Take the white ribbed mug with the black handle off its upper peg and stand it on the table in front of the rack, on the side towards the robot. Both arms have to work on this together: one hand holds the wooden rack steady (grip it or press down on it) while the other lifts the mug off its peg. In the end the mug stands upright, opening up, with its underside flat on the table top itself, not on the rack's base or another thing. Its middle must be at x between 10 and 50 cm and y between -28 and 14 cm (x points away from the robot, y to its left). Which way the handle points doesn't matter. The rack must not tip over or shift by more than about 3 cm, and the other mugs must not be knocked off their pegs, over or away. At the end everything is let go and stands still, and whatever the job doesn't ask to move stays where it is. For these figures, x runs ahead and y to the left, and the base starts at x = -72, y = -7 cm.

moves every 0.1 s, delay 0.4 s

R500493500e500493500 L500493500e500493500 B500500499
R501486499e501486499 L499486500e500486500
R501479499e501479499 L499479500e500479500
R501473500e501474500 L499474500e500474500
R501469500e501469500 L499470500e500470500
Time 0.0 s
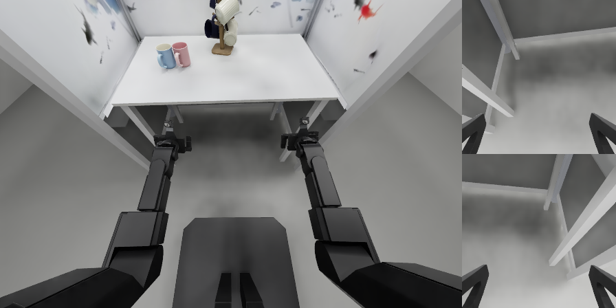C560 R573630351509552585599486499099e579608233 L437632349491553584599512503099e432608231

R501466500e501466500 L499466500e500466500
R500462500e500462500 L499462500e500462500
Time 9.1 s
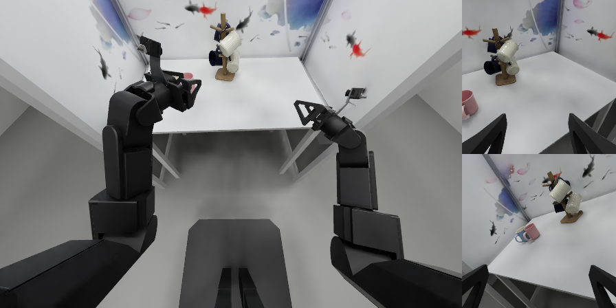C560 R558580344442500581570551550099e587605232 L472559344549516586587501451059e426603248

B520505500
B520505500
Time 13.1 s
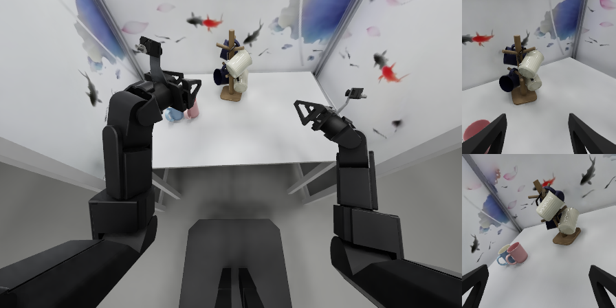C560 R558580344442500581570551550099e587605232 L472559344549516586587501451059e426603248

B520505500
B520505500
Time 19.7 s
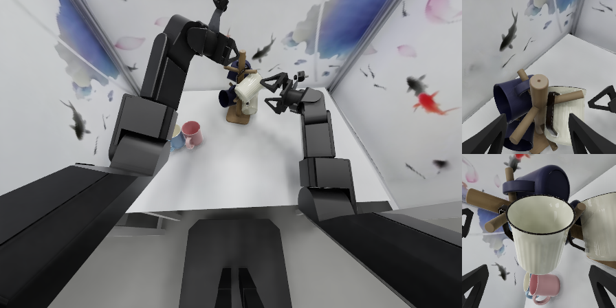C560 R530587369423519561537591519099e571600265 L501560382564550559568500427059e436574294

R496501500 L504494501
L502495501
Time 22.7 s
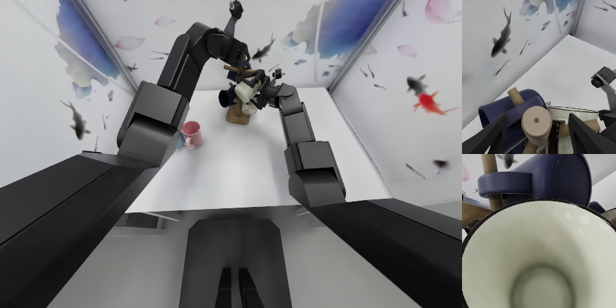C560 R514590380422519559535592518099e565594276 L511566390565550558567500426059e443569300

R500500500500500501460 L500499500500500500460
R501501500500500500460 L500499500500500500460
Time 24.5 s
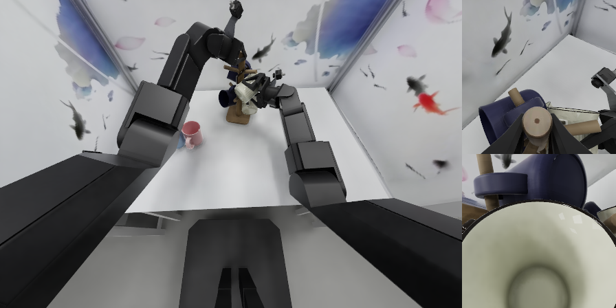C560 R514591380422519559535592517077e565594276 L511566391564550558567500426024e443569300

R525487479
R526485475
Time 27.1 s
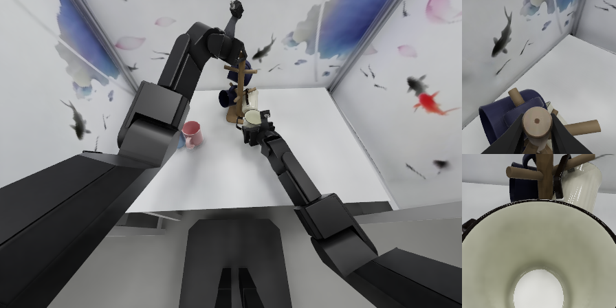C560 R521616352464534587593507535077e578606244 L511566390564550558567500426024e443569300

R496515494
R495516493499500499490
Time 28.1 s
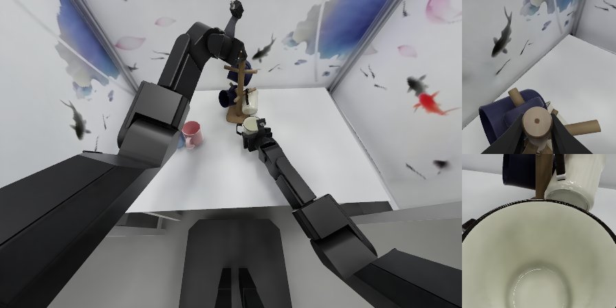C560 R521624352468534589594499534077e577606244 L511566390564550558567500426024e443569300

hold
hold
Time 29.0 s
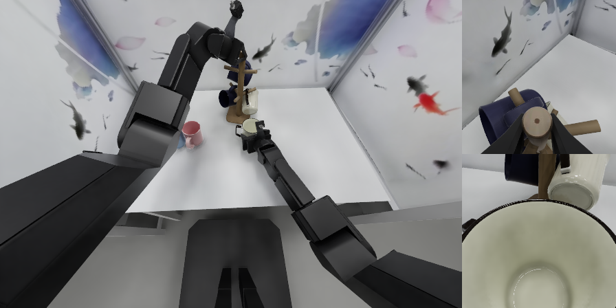C560 R520626351468534589594500534077e577606243 L511566390564550558567500426024e443569300

R500505499
R500503499
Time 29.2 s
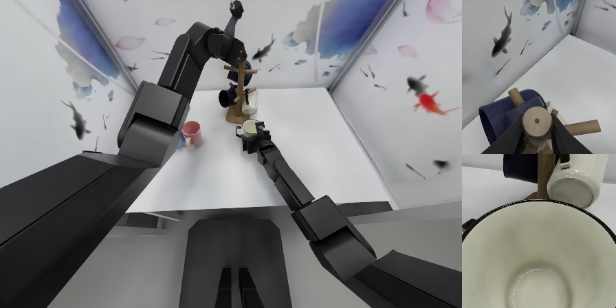C560 R521628351468534589594500534077e577606243 L511566390564550558567500426024e443569300

hold
hold
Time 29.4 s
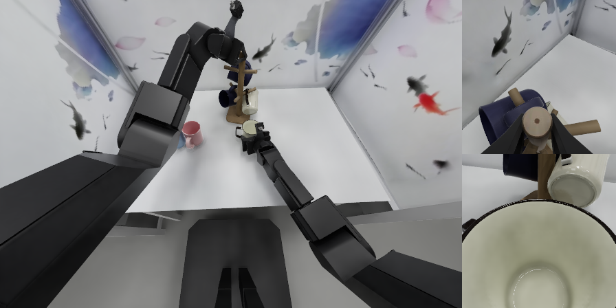C560 R520629351468534589594500534077e577607243 L511566390564550558567500426024e443569300

hold
R500502500
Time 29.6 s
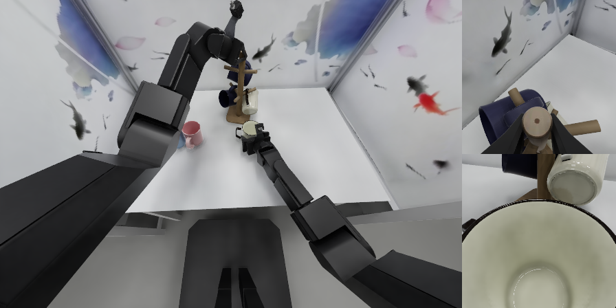C560 R521630351469534589594500533077e577607243 L511566390564550558567500426024e443569300

R499504500
R500506500
R500507499
R500509499
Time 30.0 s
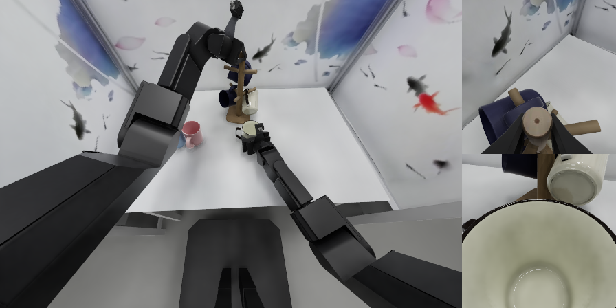C560 R521630351469534589594500533077e577607243 L511566390564550558567500426024e443569300

R501511499
R500500500500500500490
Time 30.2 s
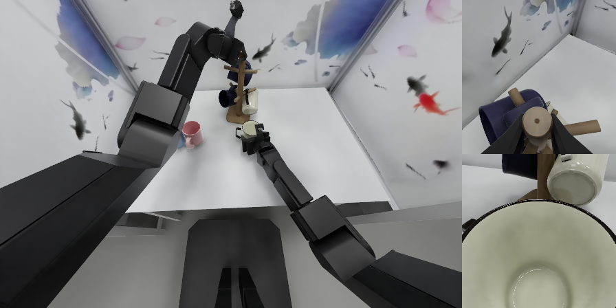C560 R520630351469533589594500533077e576607243 L511566390564550558567500426024e443569300

hold
hold
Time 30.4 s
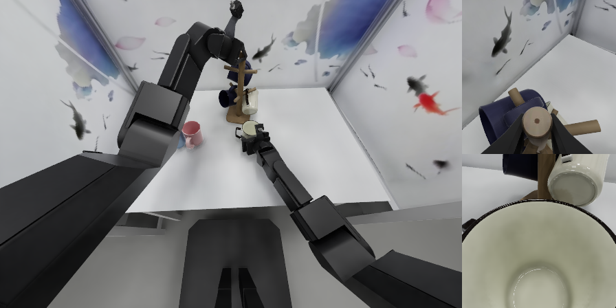C560 R520630351468532589594500533077e576607243 L511566390564550558567500426024e443569300

hold
R500502500500500500524 L500500500500500500540
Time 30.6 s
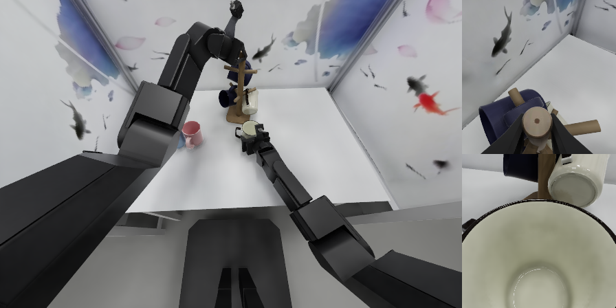C560 R520630351468531589594500533077e576607243 L511566390564550558567500426024e443569300

R500501500500500500524 L500500500500500500540
R500501500499500500521 L499500501500500500540
L498503502499499500519
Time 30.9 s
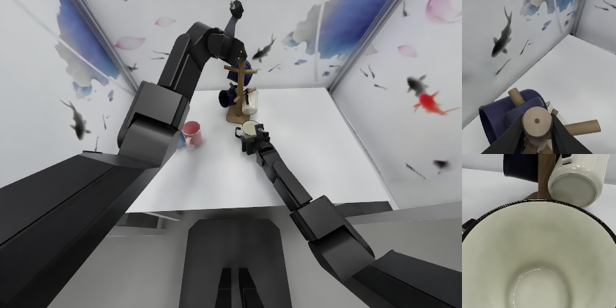C560 R520630351468531589594500534077e576607243 L511566390564550558567500426024e443569300

L498504502499499501505
L499504501
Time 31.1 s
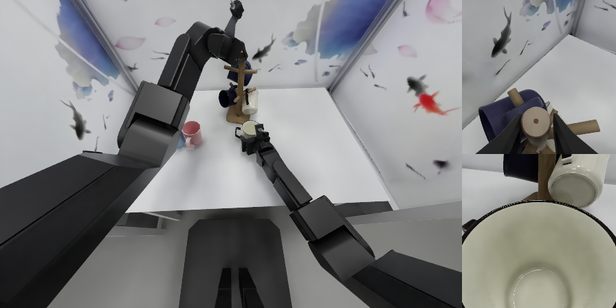C560 R520630351468531590594500534086e576607243 L512566390565550558567500425040e443569300

L499503501
L499503501
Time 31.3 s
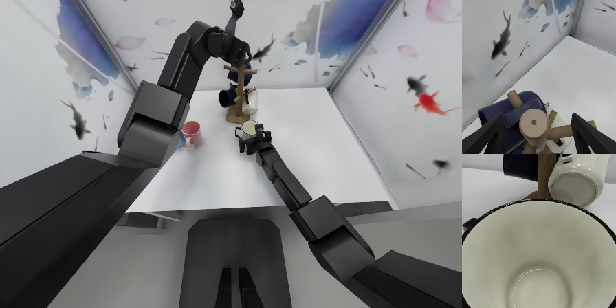C560 R520630351468532589594500534099e576607243 L512565390565549558566501425066e443569300

R505495487 L490495492
R510490473 L480488483
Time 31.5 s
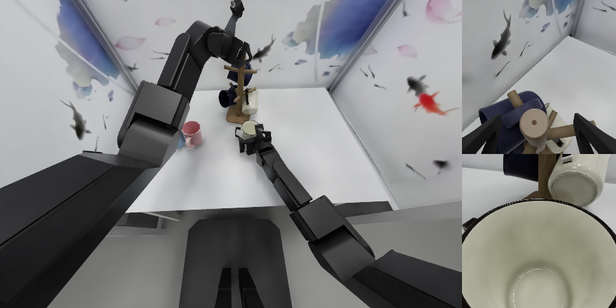C560 R520630351468532589594500534099e576607243 L512565390565549558566501425069e443569300

R508492476 L484483486
R513491479 L482484486502500498500
R513485481 L482486482
R512482479 L481486483
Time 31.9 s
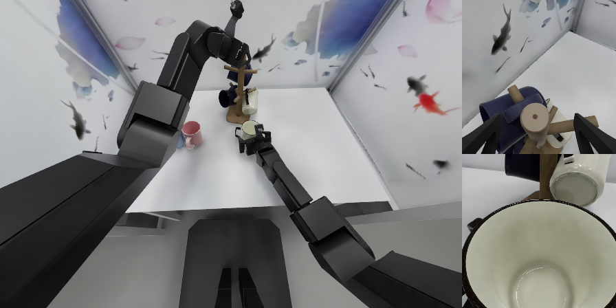C560 R520629349467532589594501534099e577607241 L510565388564552557567501425069e442569299

R511486483 L481489486
R510483490 L487491486
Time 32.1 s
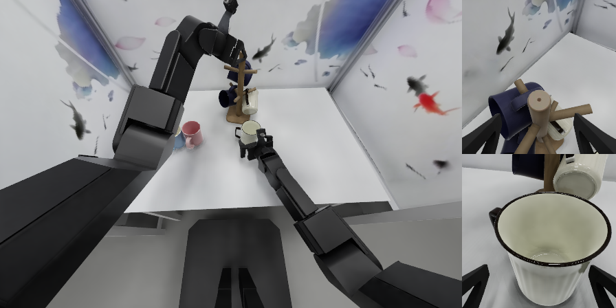C560 R521628344467532589594501535099e579607236 L506562386564551558567501425069e439571297

R510481494 L488493488
R510486494 L489494490
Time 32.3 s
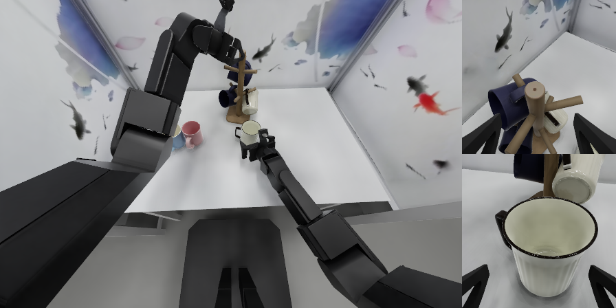C560 R522625340467532589594501535099e580607233 L503560383564551557566500425069e437572296

R510491494 L491495491
R510493495 L492495492
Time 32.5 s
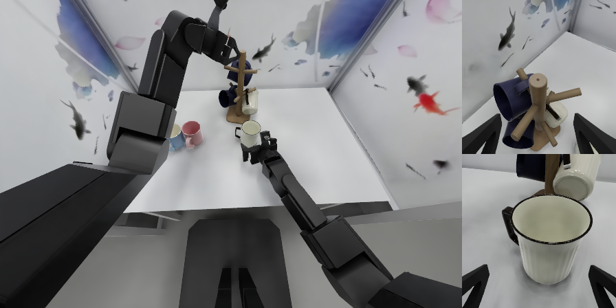C560 R522623337466533588594502535099e582607230 L500559380564551557566501425069e435574294

R511492496 L493496492
R511492496 L492496493
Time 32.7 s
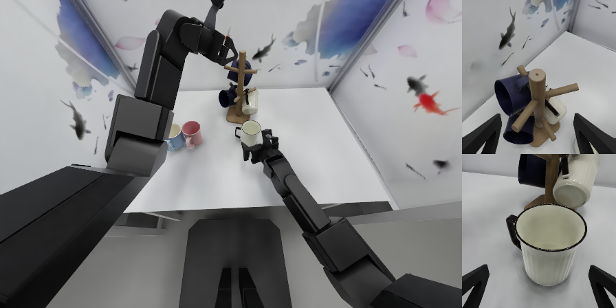C560 R522619336466532588594502535099e582607229 L498558379564551557566501425069e434575293

R510492496 L492497493
R509495497 L494497494
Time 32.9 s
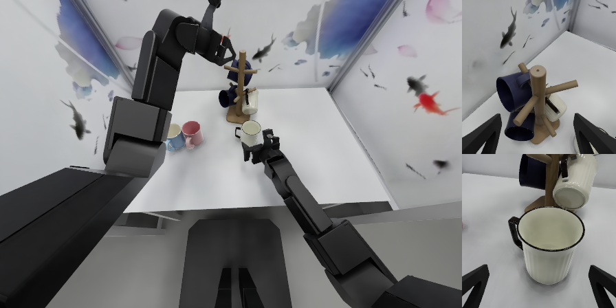C560 R523618335466532588593502535099e583607229 L497557377564551558566501425069e433575293

R509497499 L496497496
R509499499 L498498497
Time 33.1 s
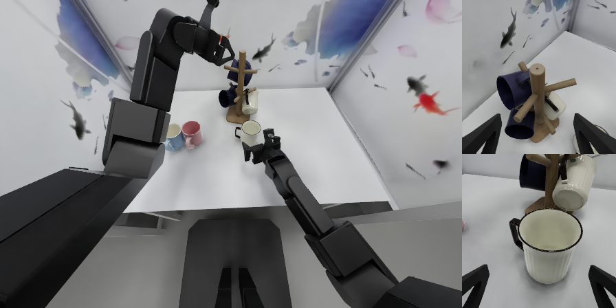C560 R523617334466532588594502535099e583607228 L496557376564551558566501425069e432576292

R509500499 L498498497
R509500499 L498498497
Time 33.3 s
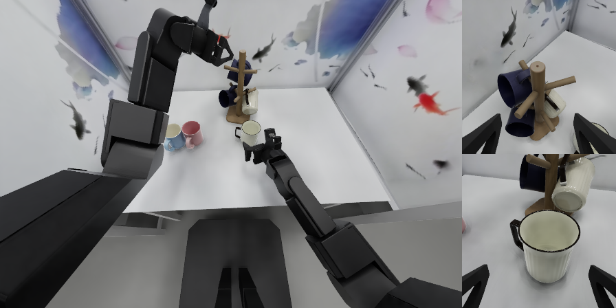C560 R523616333466532588594502535099e584606228 L495557376564551558566501425069e432576291

R507501500 L498498497
R503500500 L498500499
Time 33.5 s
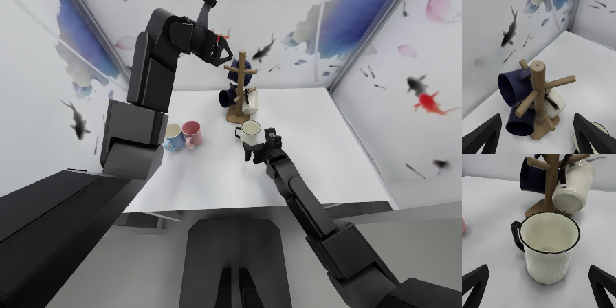C560 R523615333466531589593502535099e584606227 L494557375564550558567501425069e431576291

hold
hold
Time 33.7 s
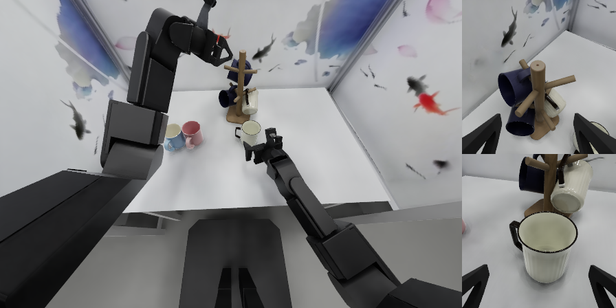C560 R524615333467532589594501535099e584606227 L494556375564550558566501425069e431576291

hold
hold
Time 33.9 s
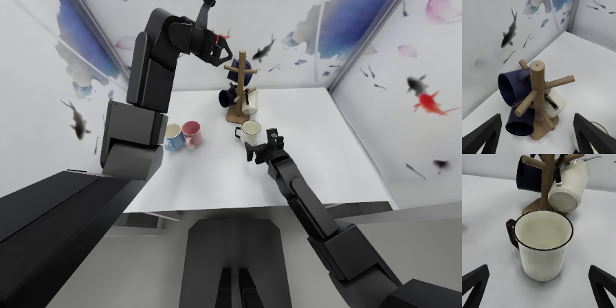C560 R525615333467532589594501534099e585606227 L494556375564550558566501425069e431576291

hold
hold
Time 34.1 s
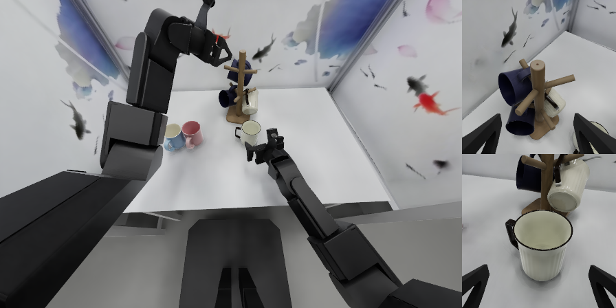C560 R525615333467532589594501534099e585606227 L494556375564550558567501425069e431577291

hold
hold
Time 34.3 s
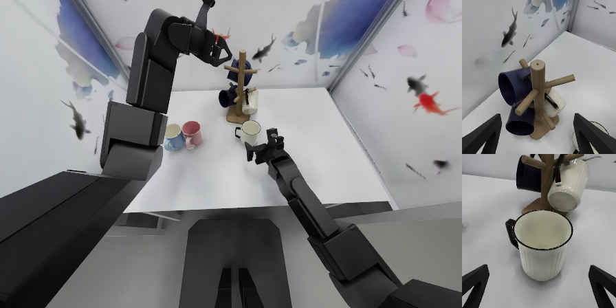C560 R525615333467532589594501534099e585606227 L494556375564550558567501425069e431577291

hold
hold
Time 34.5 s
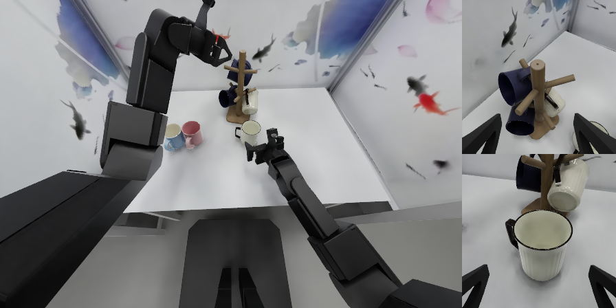C560 R525615333467532589594501534099e585606227 L494556375564550558567501425069e431577291

hold
hold
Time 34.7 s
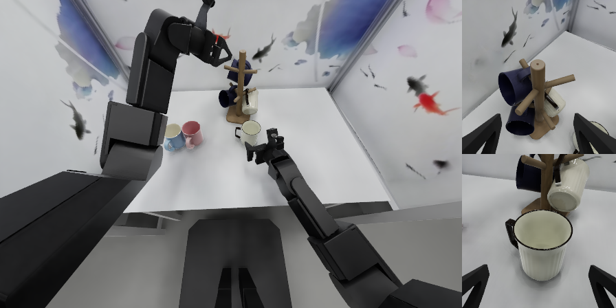C560 R525615333467532589594501534099e585606227 L494556375564550558567501425069e431577291

hold
hold
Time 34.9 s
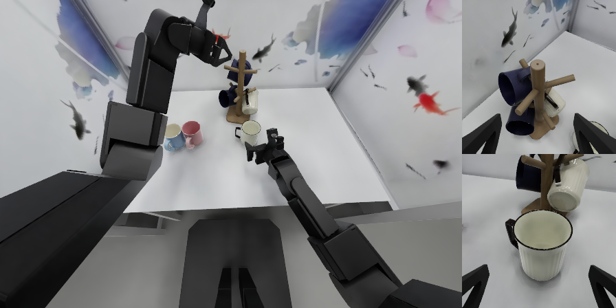C560 R525615333467532589594501534099e585606227 L494556375564550558567501425069e431577291

done
